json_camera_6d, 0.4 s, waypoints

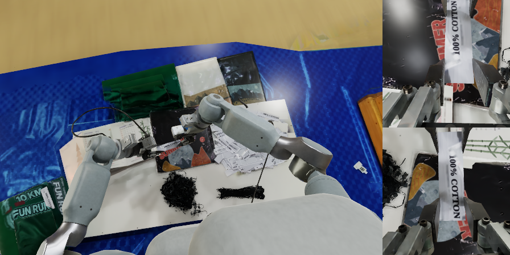R -64 70 1075, -47 47 75, -36 -88 32, 30. L -133 93 1065, 60 6 80, 36 88 -32, 30. Camera 1190, 0 -35 -94
{"right": {"position": [-0.064, 0.070, 1.075], "rotation": [-0.807, 0.114, -0.580, -0.357, -0.876, 0.324], "gripper": 0.030}, "left": {"position": [-0.133, 0.093, 1.065], "rotation": [0.720, -0.478, -0.502, 0.356, 0.876, -0.325], "gripper": 0.030}}

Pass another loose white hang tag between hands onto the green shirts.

{"right": {"position": [-0.065, 0.071, 1.074], "rotation": [-0.807, 0.110, -0.580, -0.357, -0.873, 0.331], "gripper": 0.052}, "left": {"position": [-0.133, 0.093, 1.065], "rotation": [0.720, -0.479, -0.502, 0.356, 0.876, -0.325], "gripper": 0.024}}
